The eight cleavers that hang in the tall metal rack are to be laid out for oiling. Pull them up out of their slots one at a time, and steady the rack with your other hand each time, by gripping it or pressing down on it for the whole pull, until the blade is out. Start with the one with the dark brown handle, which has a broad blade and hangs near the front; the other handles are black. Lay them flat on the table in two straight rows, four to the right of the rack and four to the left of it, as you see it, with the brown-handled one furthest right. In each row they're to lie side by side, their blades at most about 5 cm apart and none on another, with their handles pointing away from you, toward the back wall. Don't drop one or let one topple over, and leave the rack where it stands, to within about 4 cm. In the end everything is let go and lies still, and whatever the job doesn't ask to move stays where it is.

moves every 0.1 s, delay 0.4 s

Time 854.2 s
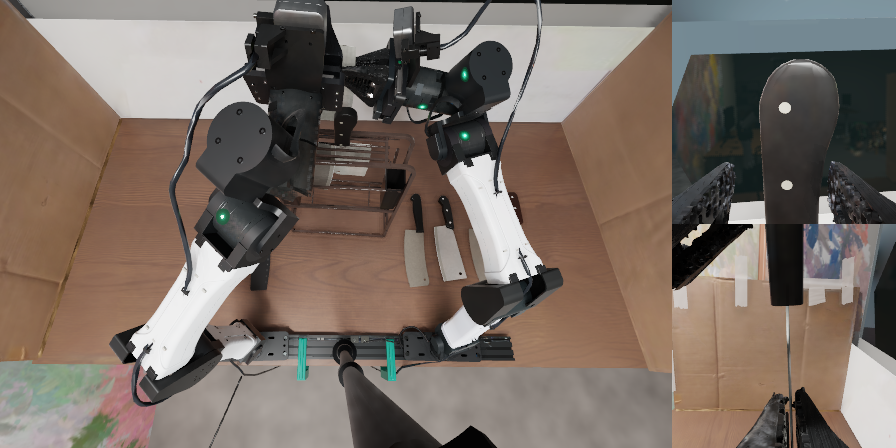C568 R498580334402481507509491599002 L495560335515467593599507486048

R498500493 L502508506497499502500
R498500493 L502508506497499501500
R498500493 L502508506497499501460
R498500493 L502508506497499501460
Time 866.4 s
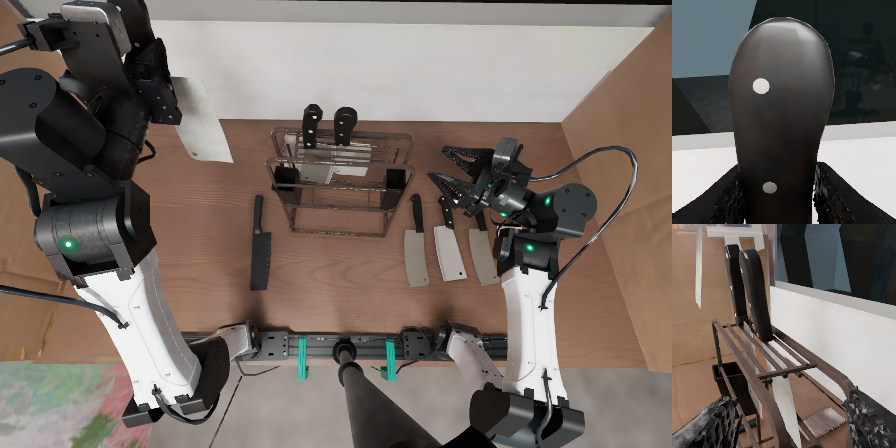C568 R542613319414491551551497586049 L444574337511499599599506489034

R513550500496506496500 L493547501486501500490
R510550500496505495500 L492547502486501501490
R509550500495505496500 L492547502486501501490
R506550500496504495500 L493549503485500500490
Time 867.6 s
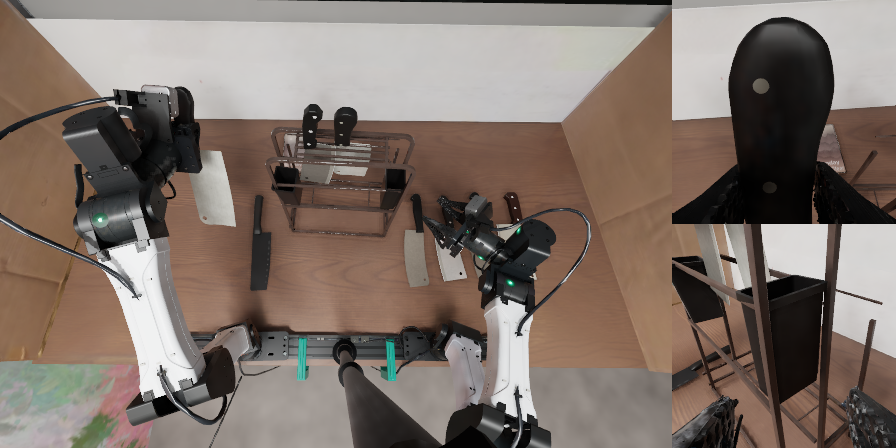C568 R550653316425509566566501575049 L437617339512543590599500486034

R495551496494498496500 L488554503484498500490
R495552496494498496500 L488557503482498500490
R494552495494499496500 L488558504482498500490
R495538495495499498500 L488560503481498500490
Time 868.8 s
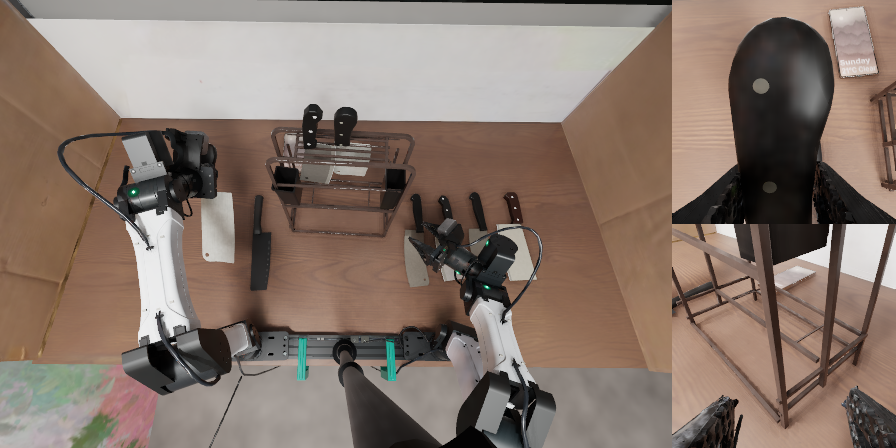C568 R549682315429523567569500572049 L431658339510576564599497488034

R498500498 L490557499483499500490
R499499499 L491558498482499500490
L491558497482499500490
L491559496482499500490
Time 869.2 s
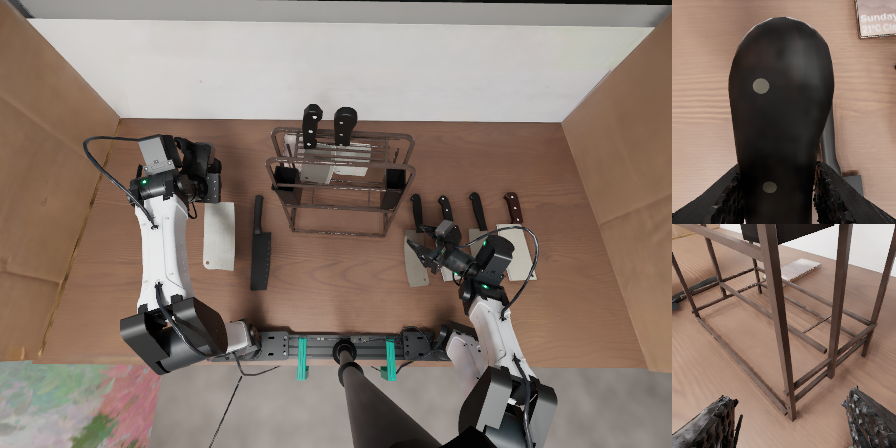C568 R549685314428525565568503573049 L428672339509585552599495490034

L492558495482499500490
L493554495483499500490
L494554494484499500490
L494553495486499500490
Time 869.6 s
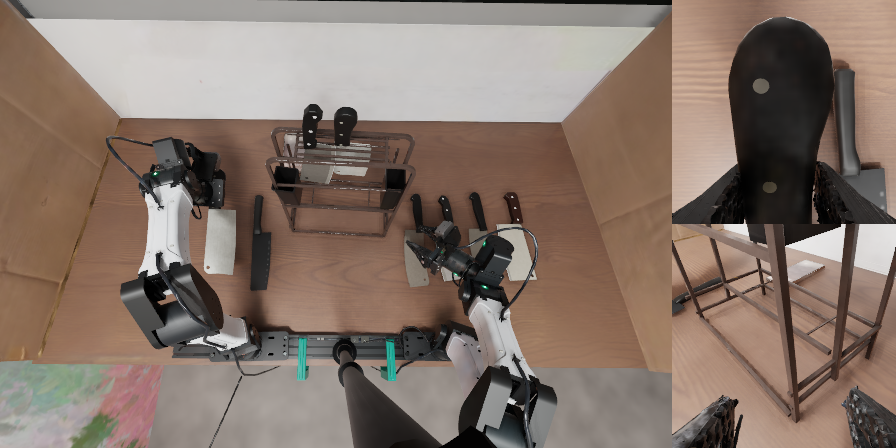C568 R548685314427524565567503574049 L426686340508592539599494492034

L495552494488499500490
L497549491489499499490
L499544488489500499490
L500533488491500499490
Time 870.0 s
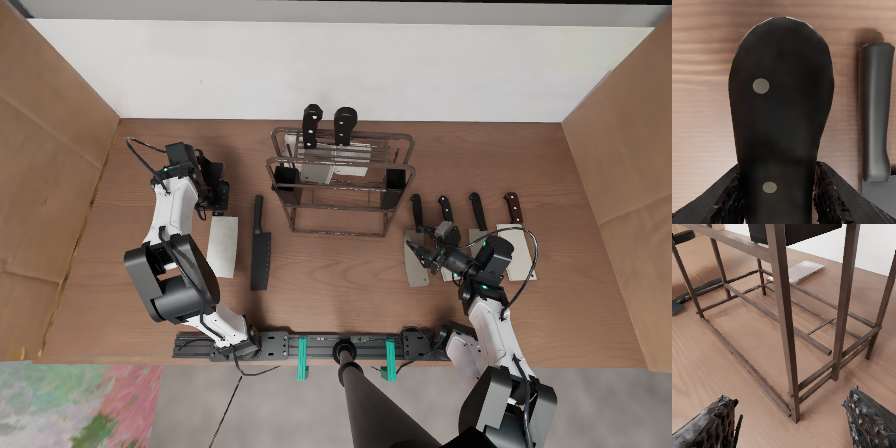C568 R548685313427524565567503574049 L423699340508596527600494493034

L501530489492500499490
L501529490493499499490
L501530490493499499490
L502530487492499498490
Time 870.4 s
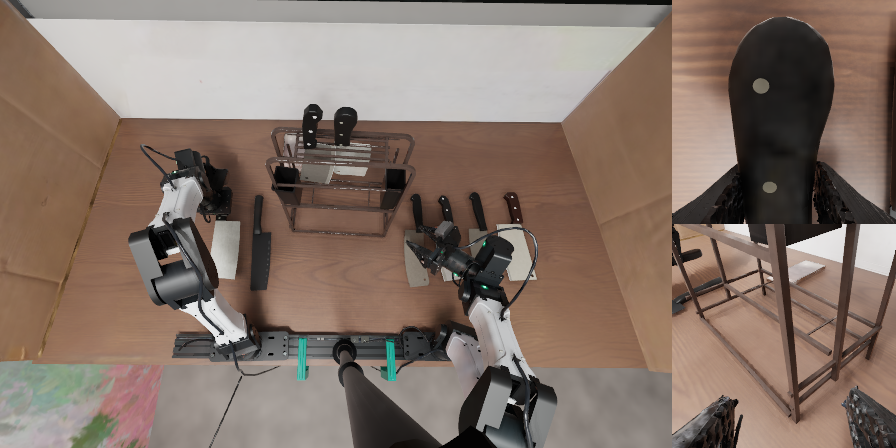C568 R548685313427524565567503574049 L422710341507597522600494494034

L502528487492499498490
L502527488493499499490
L502527489493500499490
L502527488492499498490
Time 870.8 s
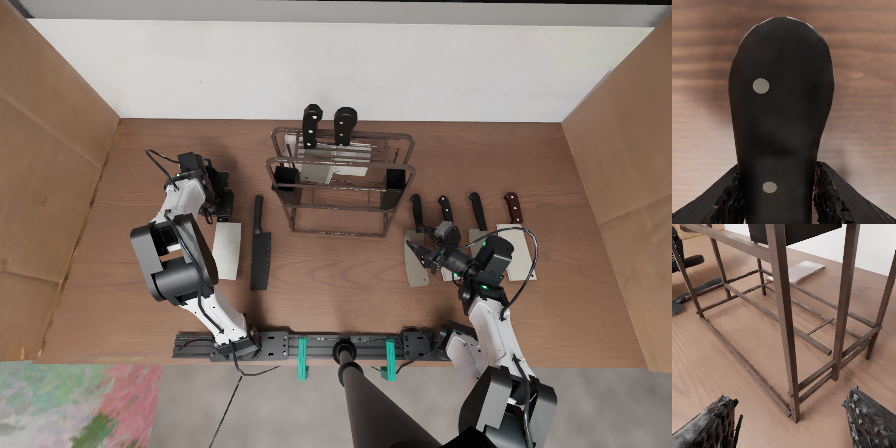C568 R548685313427524565567503574049 L422714341507597522600495494034

L502524488492499498490
L502521488493499498490
L502518489494500499490
L502518488493500499490
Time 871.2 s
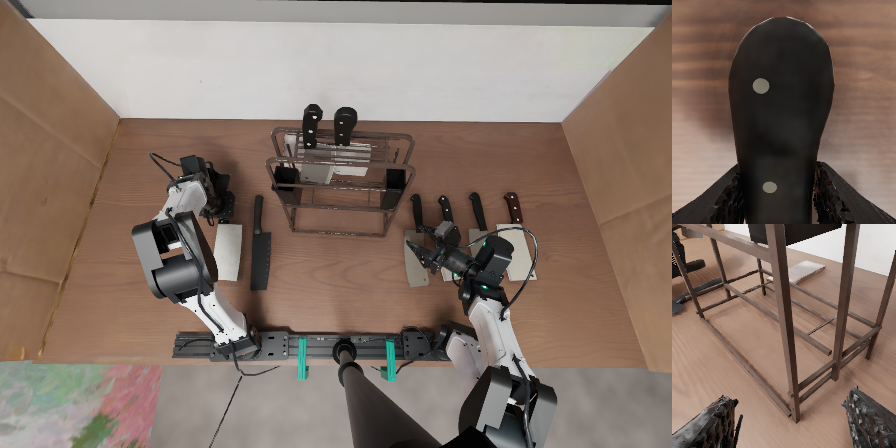C568 R548685313427524565567503574049 L422717341506597522600495494034

L502517488493499498490
L502517488493499498490
L502515489494499499490
L502509491496500499490
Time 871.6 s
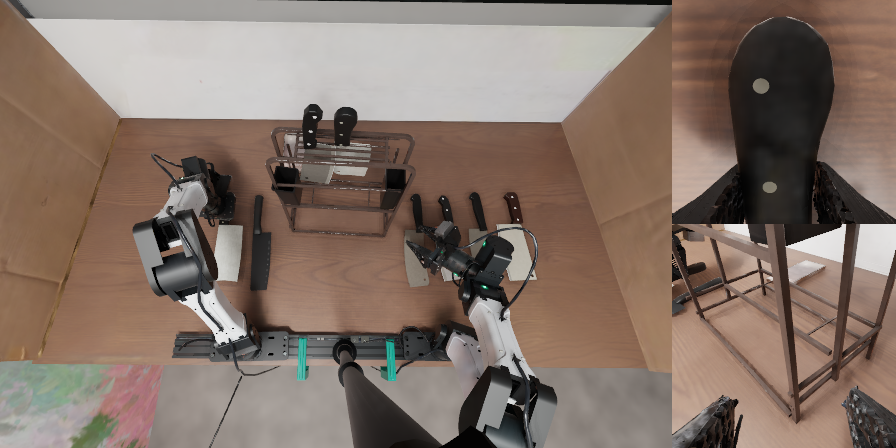C568 R548685313427524565567503574049 L422718341507597522600495494034

L501504495
L500501498
hold
hold
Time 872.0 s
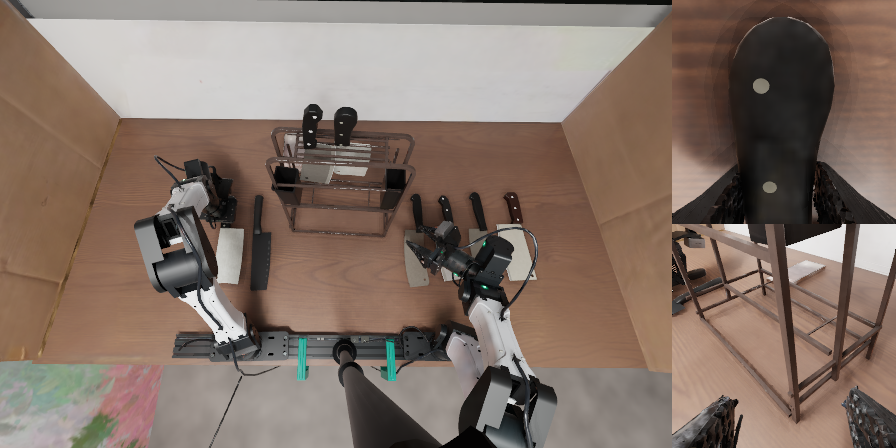C568 R548685313427524565567503574049 L422721339507598517600493494035

L501502500
L501503500
L500503500500500500516
L500502500500500500516
L500501501500500500514
hold
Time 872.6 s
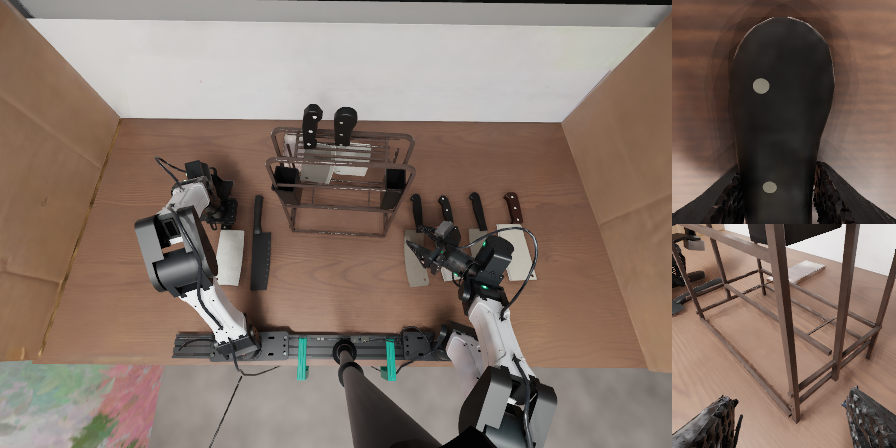C568 R548685313427524565567503574049 L422722339508598516600493494035

hold
hold
hold
hold
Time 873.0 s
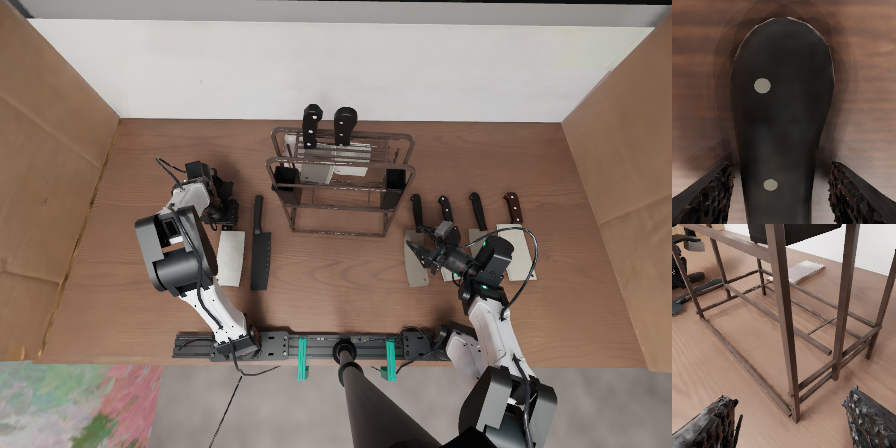C568 R548685313427524565567503574049 L422722338508598516600493494049

L499486501
L500471501
L499456504
L496457513507500502500
L496448515511500503500
L499442511512500502500
L501435511514500502500
L501446513514500502500
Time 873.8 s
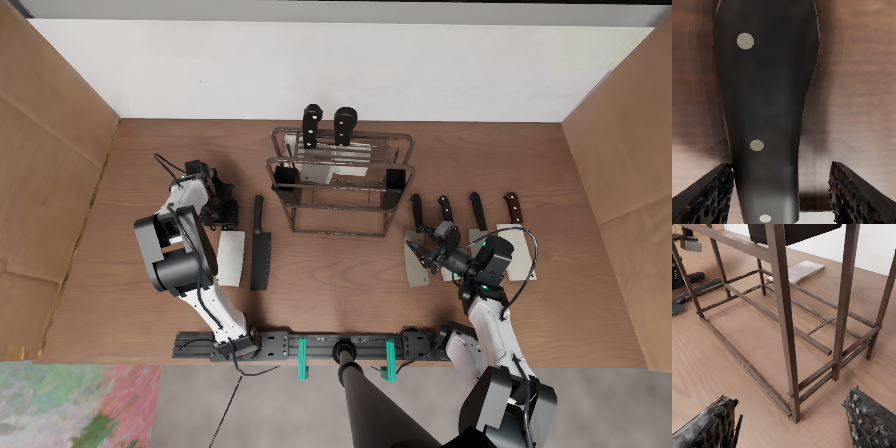C568 R548685313427524565567503574049 L424719335510599508599490495049

L505447510516501500500
L510447504518501499500
L514444501520502498500
L517444497522502497500
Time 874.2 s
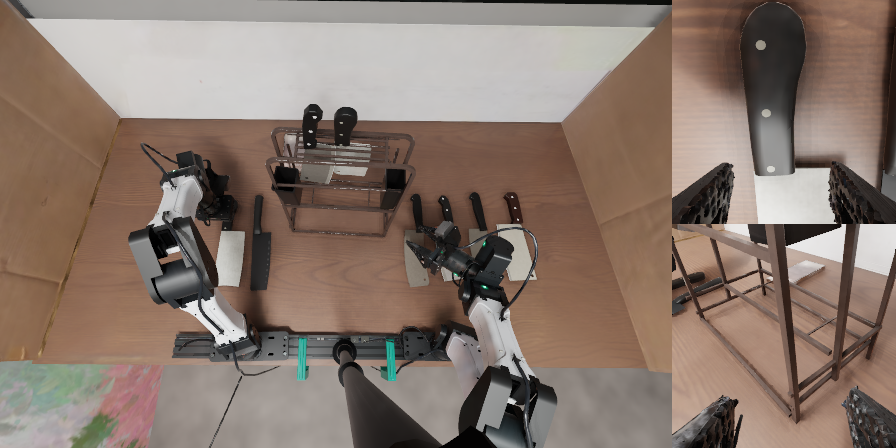C568 R548685313427524565567503574049 L423708335509599514600492495049

L519448496522502496500
L518456494519502496500
L519455494519501496500
L520454494520501496500
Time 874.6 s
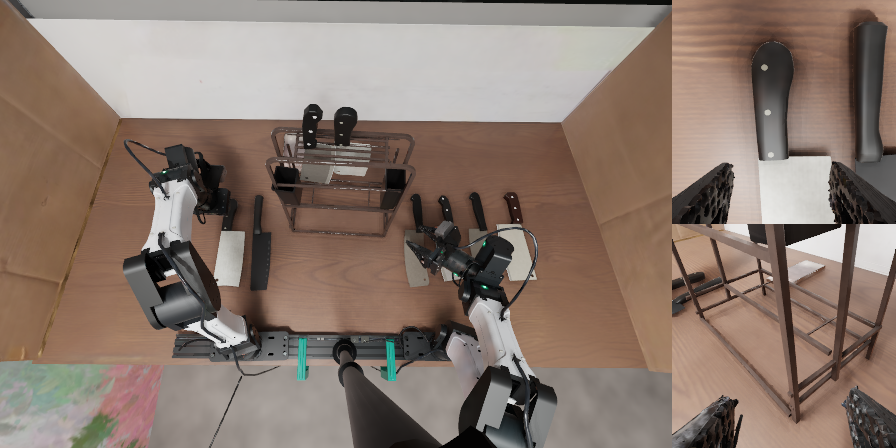C568 R548685314427524565567503574049 L425695336508595529600494493049

L518457494519501495500
L520455493520502495500
L521455492520502495500
L520459492518502495500
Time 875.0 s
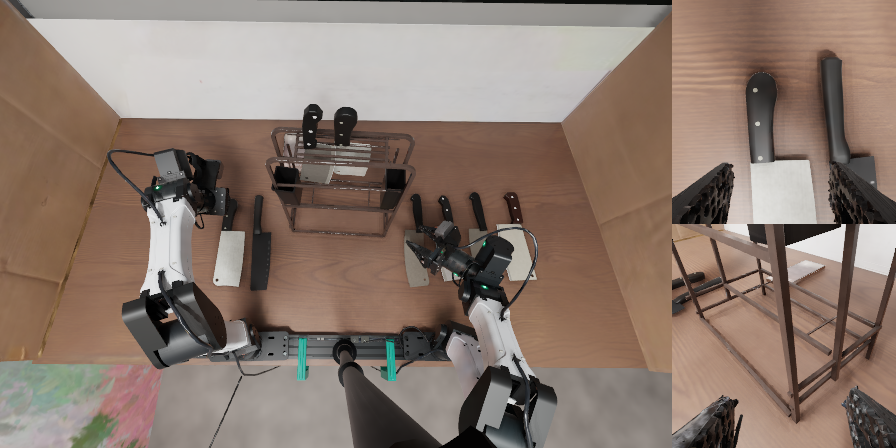C568 R548685314427524565567503574049 L429683335510588546599494490049

L521456492519502495500
L523456492520503495500
L522460492518503495500
R493502506 L522457490518503495500
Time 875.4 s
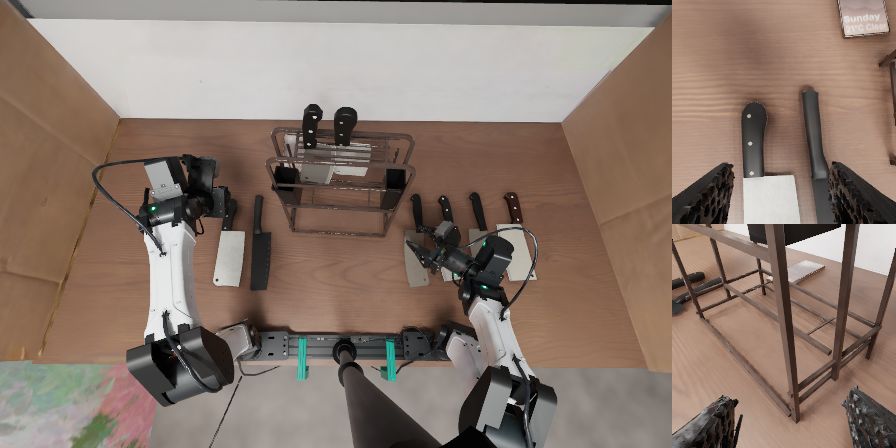C568 R548685314427524565567503574049 L433671333512578562599494488049

R487505512 L523457490519503495500
R484508512497500501500 L521460490517503495500
R484511513495501502500 L522459489518503495500
R484510516496502501500 L522458489518503495500
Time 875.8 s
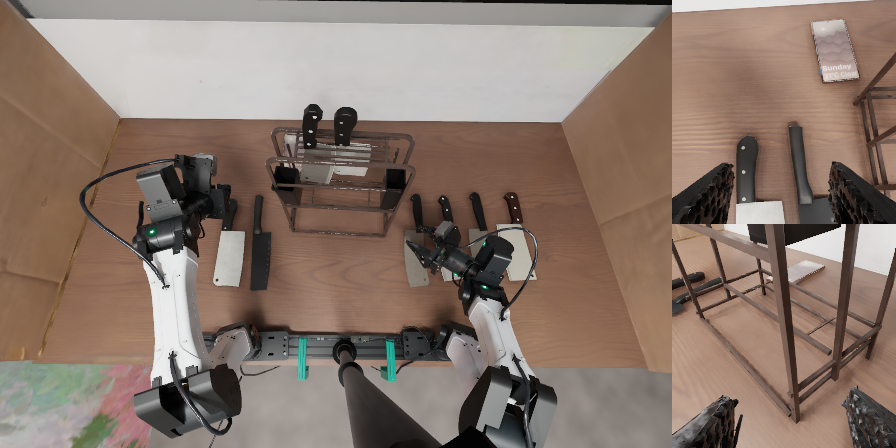C568 R548684314428523565567502574049 L437659332514564576599495486049

R486510514495502501500 L520462489516503495500
R487510513495503501500 L520461488517503495500
R487506515498503500500 L521460488518503495500
R488505513498502500500 L520464487516502495500
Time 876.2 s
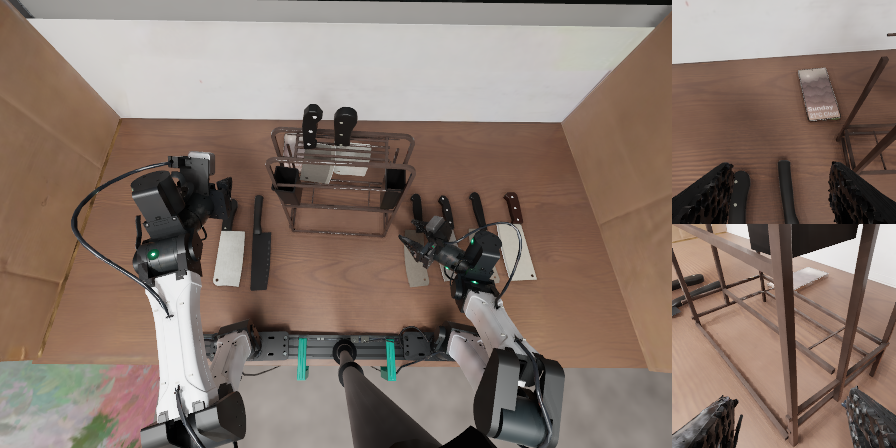C568 R543686318426522564565500576049 L442647330517548586598496483049

R491503512 L521464487516501496500
R493499512 L523464488516500496500
R493496512 L522466489516499496500
R493494511 L524470489515497497500
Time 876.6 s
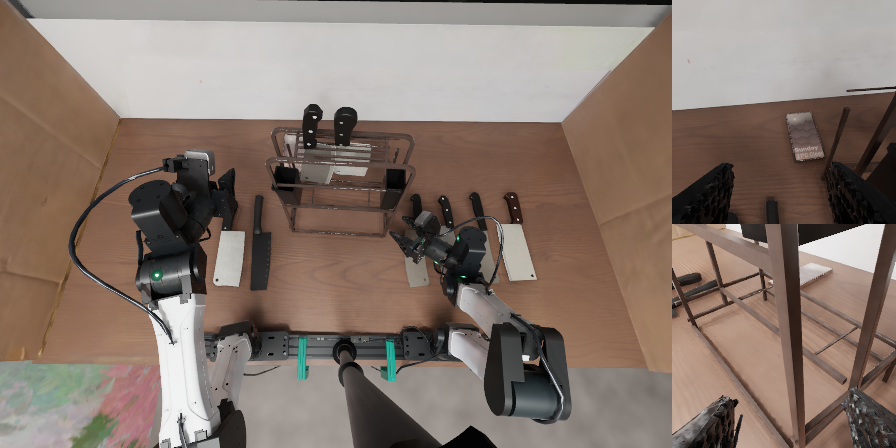C568 R538689322426524563566503575049 L448635329520531593598498480049

R494492511 L526474490513496497500
R494491512 L525476491512494497500
R495490511503500500485 L523480493511492498500
R496489510503500500485 L523484494509490499500
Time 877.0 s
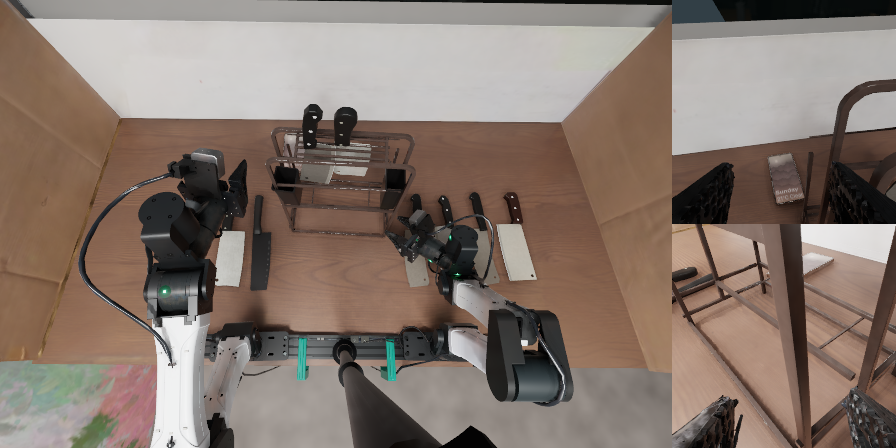C568 R536692323427526564567505574049 L458624327526513596597500474049

R497488509503500500492 L522488496507490499500
R497488508504500500487 L522493499506489500500
R497489508504499500487 L523494500506488501500
R496489507503499500494 L524497499504489502500
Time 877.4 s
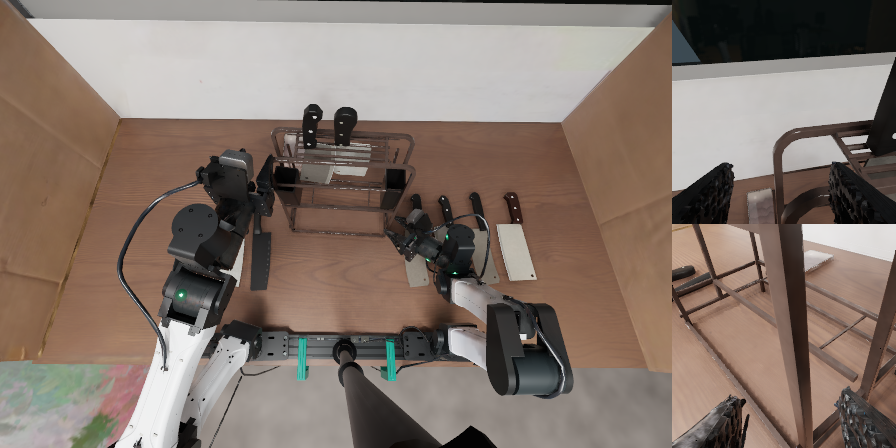C568 R535693324428527564567505574039 L472617326529500596596502471049

R497491506502499500477 L524499500503489503500
R498495503501500500477 L524497499504489503500
R500498501500500501489 L523493498505491502500
R500498501500500501489 L512493497503492502500
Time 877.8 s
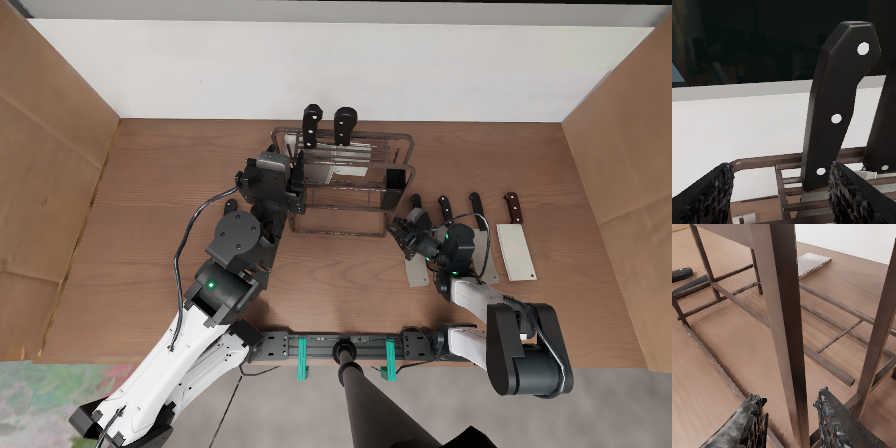C568 R535692325428526564567504574023 L486613326526492596596503474049

R500499501500500501489 L508490497503493501500
R500500501 L507484496505494499500
L509482496505496499500
R500501501 L508484496504497499500
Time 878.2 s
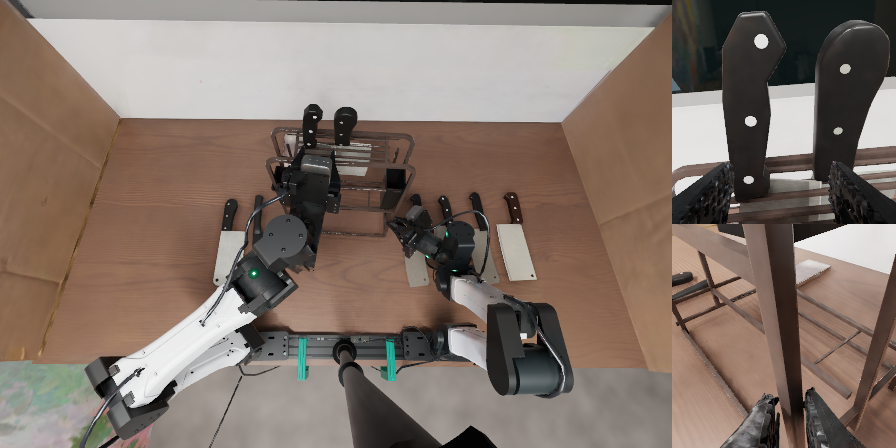C568 R534691326428525564567503574011 L498615327521490597598507480049

R500501500 L506483495504498498500
R500502500 L504482495504498498500
L504482495504498497500
R500502500 L504482495503499497500
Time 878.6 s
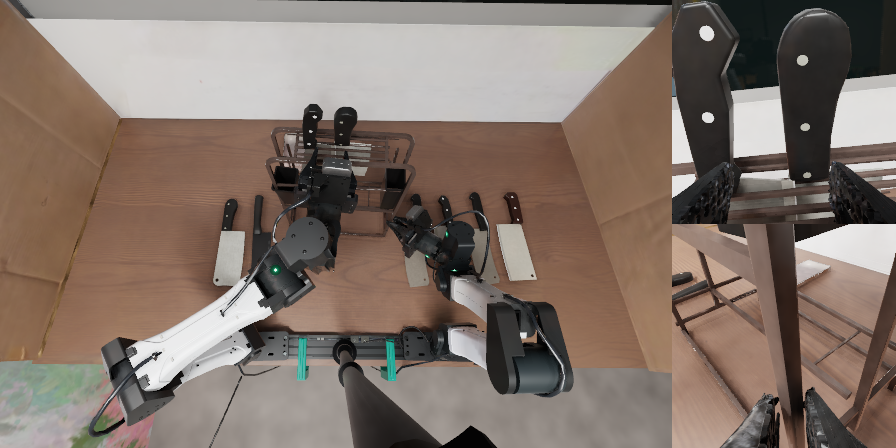C568 R534691326428525564567502574011 L503616327517489598598510484049

R500502499 L504482495503499497500
R500503499 L503482496503499497500
R500503499 L500483496503499497500
R500503499 L498484496503500497500
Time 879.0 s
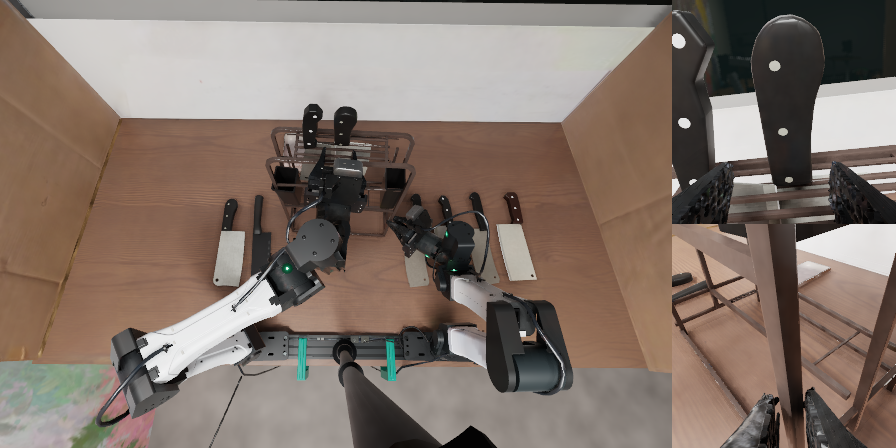C568 R534691326428524565567502574011 L506616327515487598598511486049

R500502498 L497483495503500496500
R500503498 L497483495503500496500
R500502498 L497483495503500496500
R500503498 L497484495503501497500
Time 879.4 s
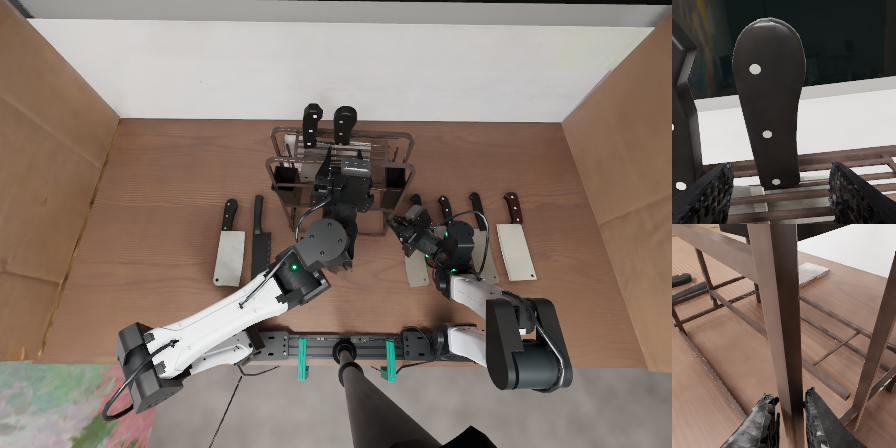C568 R534691327428524565567502574011 L508616328515487598598512487049

R500502498 L498486496502501497500
R500502498 L498490497
R500502498 L498493497
R500502498 L498496498
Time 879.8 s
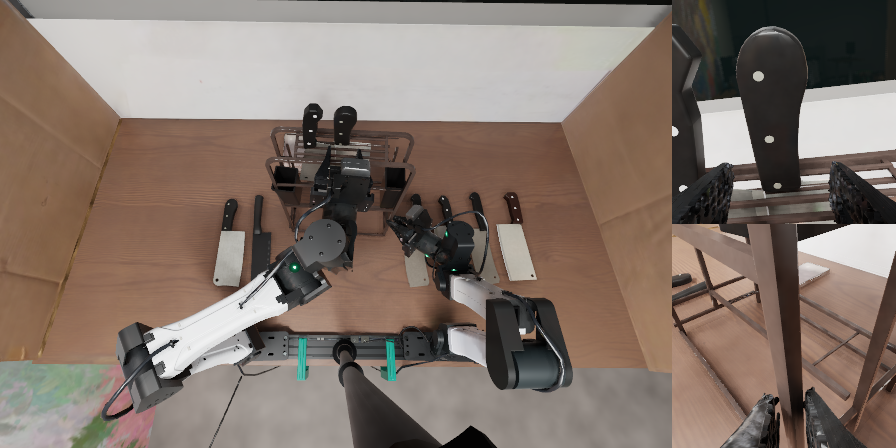C568 R534691327428524565567502574011 L508614327514486598599511487049

R500502498 L498498498
R500502498 L498498498
R500502498 L498498499
R500502498
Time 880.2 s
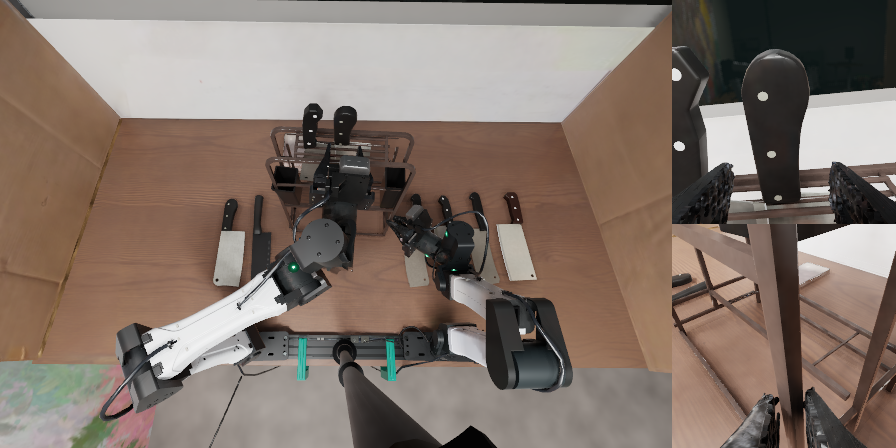C568 R534691327428524565567502574011 L508612327514484598599510487049

R500502498
R500502498
R500502498
R500502498
R500502498
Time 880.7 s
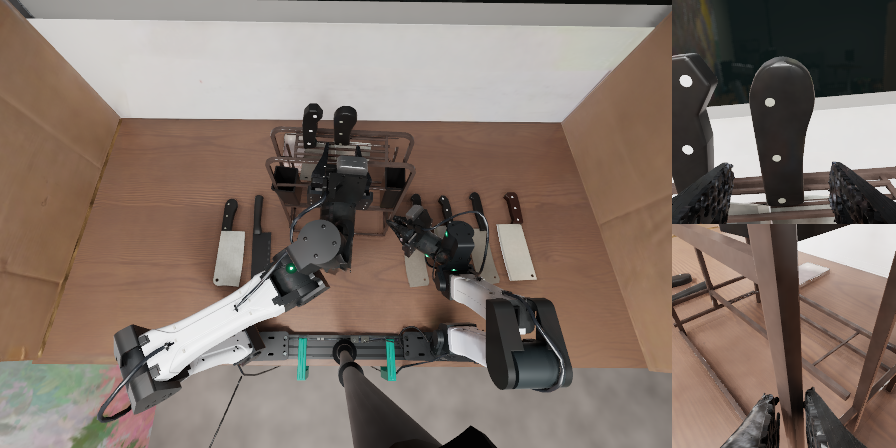C568 R534691327428524565567502574011 L507611326514484598599509487049

R500502498
R500502498
R500502498
R500502499
R500502499
R500502499
R500502499 L500501511506499497500
R499502499 L500502522511499494500
R499502499 L504512530508499500500
R500502499 L513529534500500509500
R500502499 L514525526498501509500
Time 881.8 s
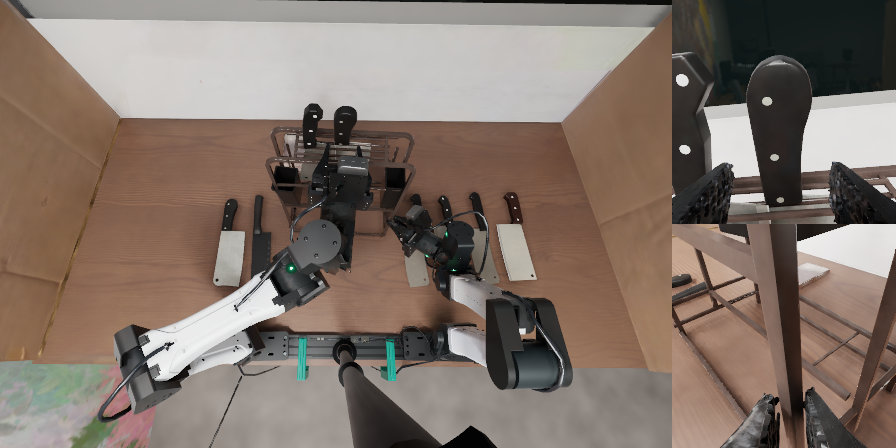C568 R534691327428524565567502574011 L508610326515482597599507487049

R500502499 L509516518499502505500
R499501499 L506511514499501503500
L505509512
L505508510
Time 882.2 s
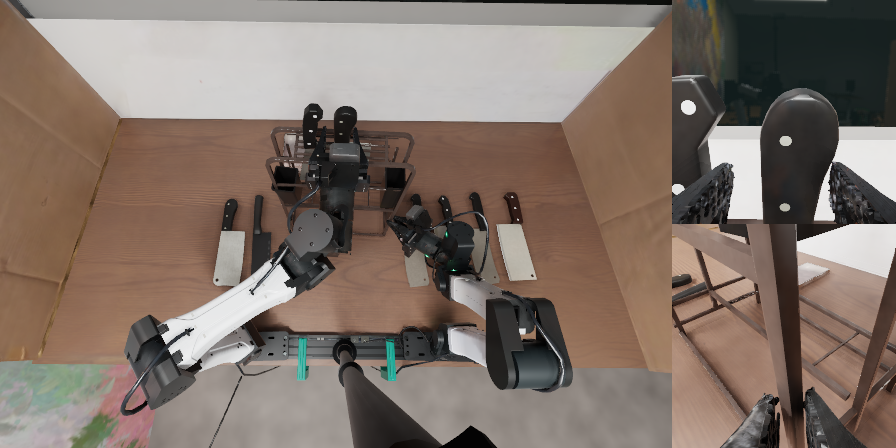C568 R534691327428524565567502574011 L507608334511472595599502489049

L504507508
L503505506
L503505506
L503505506
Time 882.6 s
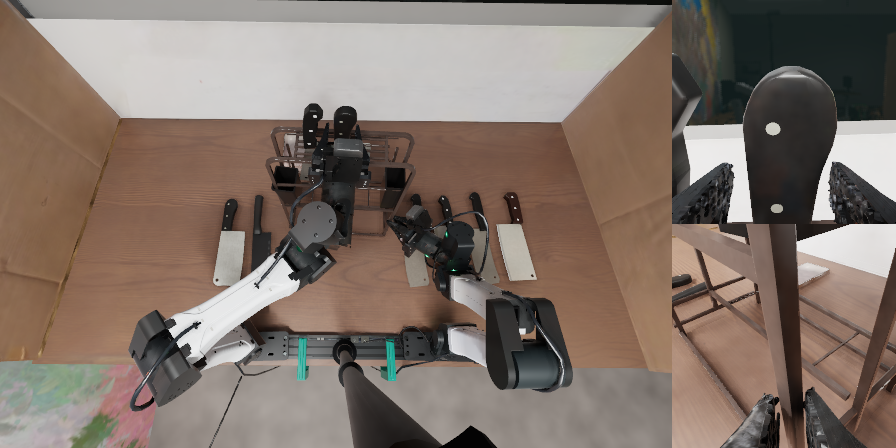C568 R534691327428524565567502574011 L508610337513473595599504487049

L503505506
L502504505
L501502503
hold
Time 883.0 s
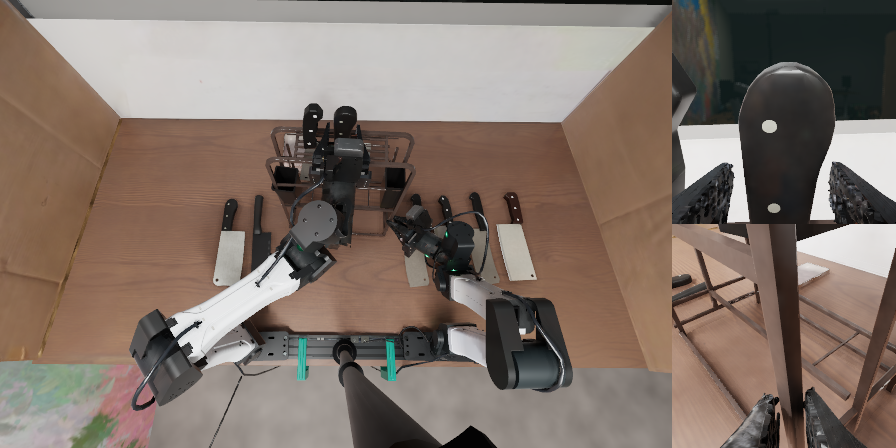C568 R534691327428524565567502574011 L508611337514473595599504487049

hold
L499499500501500500494
L499499500501500500494
hold
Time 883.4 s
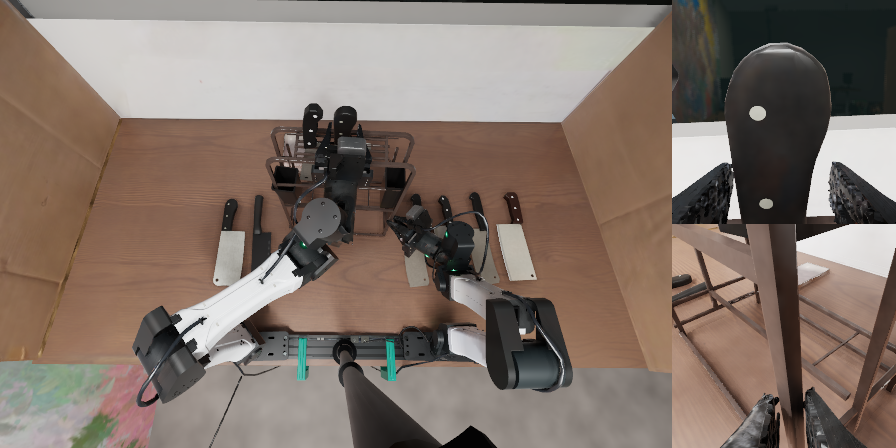C568 R534691327428524565567502574011 L509612339514474596599505487049

hold
hold
hold
L500502500499500501460
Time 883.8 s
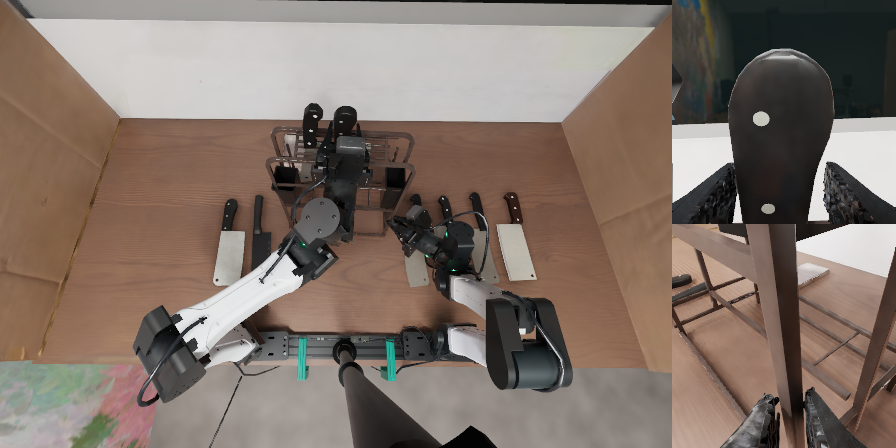C568 R534691327428524565567502574011 L509612339513473595599505487044

L500502500499500501460
L501501500499500501466
L500501500499500501466
L500501500500500501466
L501494500496500501490
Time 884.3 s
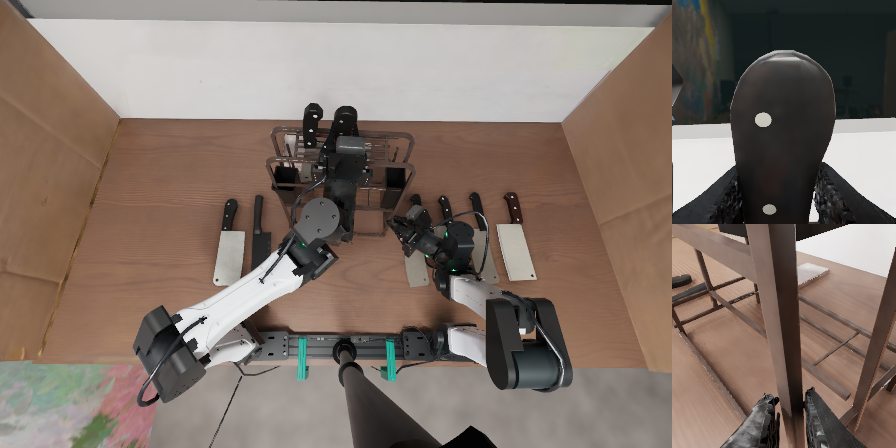C568 R534691327428524565567502574011 L508611339513473595599505487035

L501488501492500501490
L500471502490499500490
L498455501491499497490
L497434499496499493490
L496419496501499490490
L495414494503499491490
